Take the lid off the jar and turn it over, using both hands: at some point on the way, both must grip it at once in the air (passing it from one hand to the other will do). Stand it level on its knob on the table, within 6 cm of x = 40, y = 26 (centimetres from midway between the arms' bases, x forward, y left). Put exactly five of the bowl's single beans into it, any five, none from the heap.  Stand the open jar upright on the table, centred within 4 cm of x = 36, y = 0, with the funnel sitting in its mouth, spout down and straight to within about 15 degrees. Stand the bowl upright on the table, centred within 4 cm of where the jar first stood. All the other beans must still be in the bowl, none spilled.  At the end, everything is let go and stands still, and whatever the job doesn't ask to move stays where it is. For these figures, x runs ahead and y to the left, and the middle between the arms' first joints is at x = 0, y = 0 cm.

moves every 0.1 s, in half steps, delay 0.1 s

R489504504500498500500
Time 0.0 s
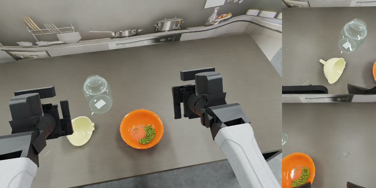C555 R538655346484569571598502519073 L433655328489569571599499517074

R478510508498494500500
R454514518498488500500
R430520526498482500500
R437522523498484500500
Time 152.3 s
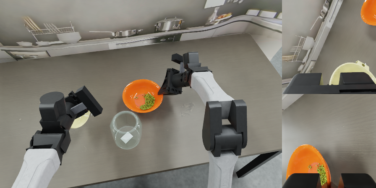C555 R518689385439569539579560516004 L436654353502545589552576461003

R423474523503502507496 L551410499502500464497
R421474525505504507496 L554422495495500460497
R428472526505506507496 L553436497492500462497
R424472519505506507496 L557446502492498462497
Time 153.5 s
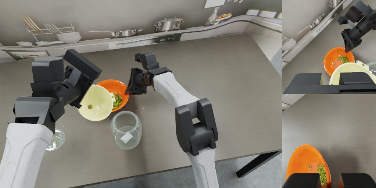C555 R481690386439570537579560516004 L454635349523558578581532452003

R442486506505504507496 L559490490485496461497
R446494507505504507496 L565490489483496456497
R461506511505506507496 L575488489481494448497
R471514513505506507496 L579488490479494446497
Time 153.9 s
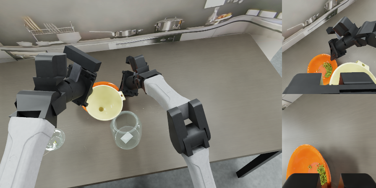C555 R472693384439570538579560516004 L461635348532560573587513452003

R486504512503504507496 L563490491485496459497
R495506505499504504496 L554500491486496465497
R500508502 L548508492489498470497
R498506502 L544516494491498472497
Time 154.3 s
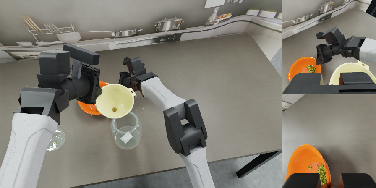C555 R470695386439569540578560516004 L468634348541557571589493454003

R498504502 L539528487486498475497
L531524483487500483497
L525514486492500488497
L520514489495500491497
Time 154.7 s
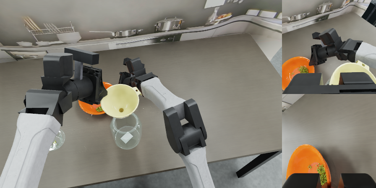C555 R470696386439569540578560516004 L472637348546556569588483456003

L518522489495500493497
L517524487497500495497
L517518485
L515508482
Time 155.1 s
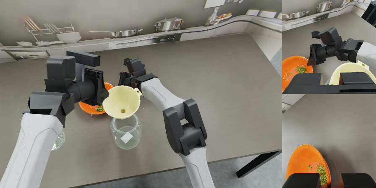C555 R470696387439568541578561515004 L473641349546556568588480456003

L513496482
L511488484
L511488484
L511488484
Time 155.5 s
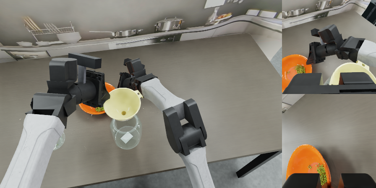C555 R469696386439568540577562514004 L473643349547557568588480456003

L511488484
L508486487
L506488491
L501494496
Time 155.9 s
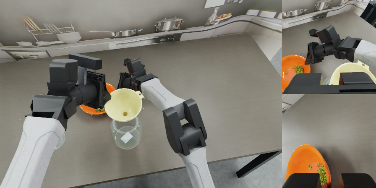C555 R469696386438568540577562514004 L474642347547556568587479456004

hold
L500504500
hold
hold
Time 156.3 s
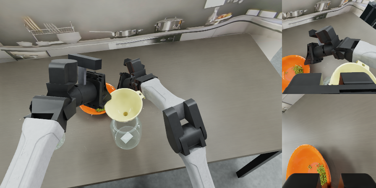C555 R469696386438568540577562514004 L474641347548555568587479456004

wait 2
R502498500502500500523 L498522500496500501497
R502498500502500500523 L496542499494500501497
R500498500502500500519 L493566503493500503497
R497486508 L493576507495500505497
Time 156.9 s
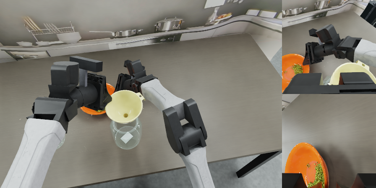C555 R470698385439569539578562514028 L475645347548556568587478456004

R504472511506500503500 L493574507499500504497
R510460514508502503500 L491570506
R527440517509500504500 L491562503
R547420522511502504500 L492552501
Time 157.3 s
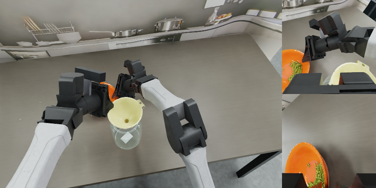C555 R470697385438568539577562515027 L475657348547557567587478457004

R543432524509502504500 L491532503
R554440514510500502500 L492518501
R562452497507494497500 L493506503
R561460486505492497500 L493504503
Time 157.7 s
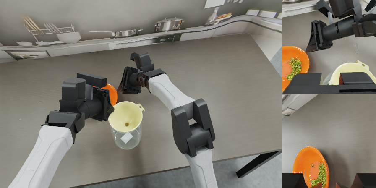C555 R477688387438567541577562516027 L475662348547557567587478457004

R568460486513486496500 L493504503
R573462480519478493500 L493504503
R558472482515480495500 L495504503
R558466484523474494500 L495504503
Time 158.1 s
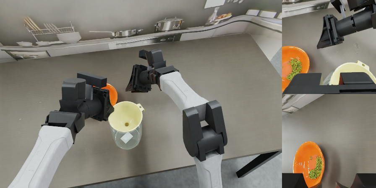C555 R488682384437566541577559524027 L474662348547557567587479456004

R560462480528468493500 L498504502
R569456476532462489500 L498504502
R575448479539460489500 L498504502
R576448481543458489500
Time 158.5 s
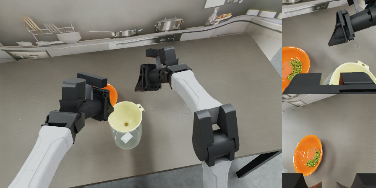C555 R498676381433563539574552542027 L474662348547557567587480456004

R575450479543458489500
R575458479541456489500
R575462477539454487500
R575464477541454487500
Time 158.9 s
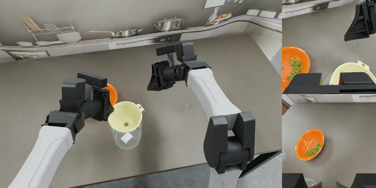C555 R510668376429560535566540564027 L474662348547557567587480456004

R576456485547452488500
R551456499542464493500
R550448503546464494500
R549446497542464493500
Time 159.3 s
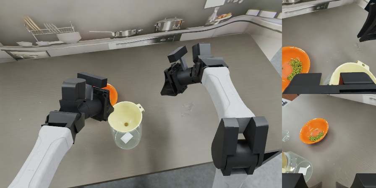C555 R522666371425560528553528580027 L474662348547557567587480456004

R545450500538470494500
R543450508540472495500
R538456503535474496500
R536460504533476496500
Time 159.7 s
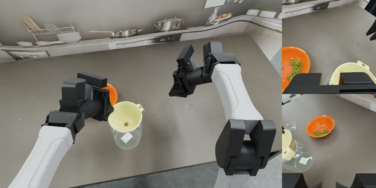C555 R529662367423559523540518590027 L474662348547557567587480456004

R535464508531480495500
R528468511527484497500
R522476512521488496500
R520480512519490497500
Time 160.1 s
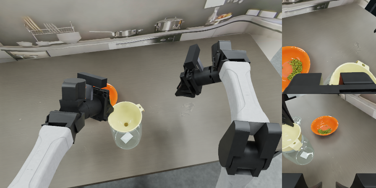C555 R533658365421558521532509594027 L474662348547558567587480456004

R521482510515492497500
R523482510514492498500
R522482512514492498500
R518488513513494498500
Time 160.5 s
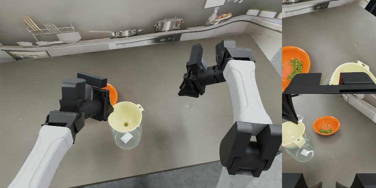C555 R535656364421557520527504596027 L474662348547558567587480456004

R513496517509496497500
R509500516
R509500516
R509504516
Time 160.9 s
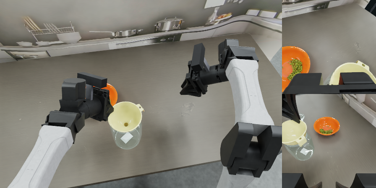C555 R536654364420557520524499597027 L474662348547558567587480456004

R508504514
R508506512
R505506507
R503504505
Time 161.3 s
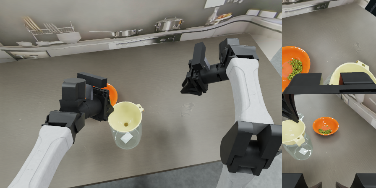C555 R537654366421557521524499597027 L474662348547558567587480456004

hold
hold
hold
hold
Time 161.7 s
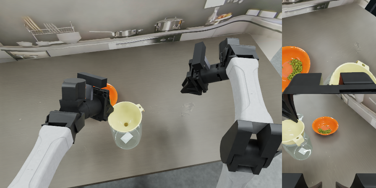C555 R537655366421557521525499597027 L474662348547558567587480456004

hold
L500500500500500500524
L500500500500500500524
L500500500500500500519
hold
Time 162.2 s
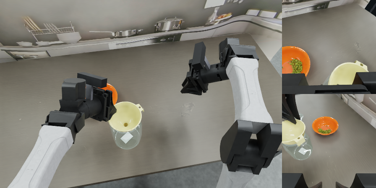C555 R537655366421557521525499597027 L474662348547558567587480456028

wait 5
L500474510506500501500
L500448520512500500500
L492412525516498501500
L481384525518498499500
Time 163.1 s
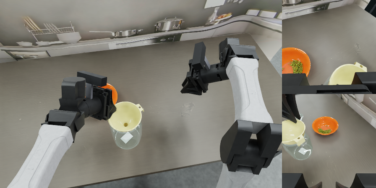C555 R537655366421557521525499597027 L474660349547557568587480456027

L459412501510496502500
L444452474499496504500
L450482461493498505500
L445470464503500507500
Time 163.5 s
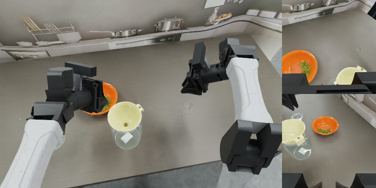C555 R537655366421557521525499597027 L466652349543559569590480461027

L439458467511502506500
L429454465513500508500
L427462463511500508500
L430470461506502509500
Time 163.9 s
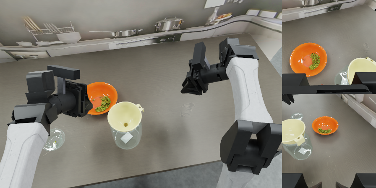C555 R537655366421557521525499597027 L454652345538561569592482465027

L427476463506502509500
L456472474509506508500
L457468476513506508500
L452468473511506508500
